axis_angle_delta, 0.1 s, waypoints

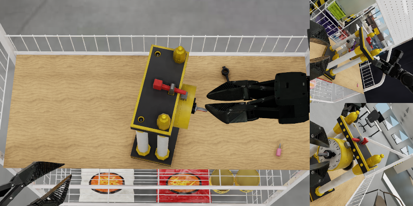R 559 -73 184, 3 95 -30, 85 -18 -49, 28. L 423 194 186, 62 -76 -20, -75 -50 -43, 21. Camera 238 30 1025, 35 0 -94, 1 -100 0

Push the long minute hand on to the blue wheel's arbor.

right position: 0.3 -0.9 0.6; rotation: -0.84 -0.16 0.52 0.6; gripper: 2.8
left position: 0.1 0.0 0.0; rotation: -0.54 -0.34 -0.77 0.5; gripper: 2.1
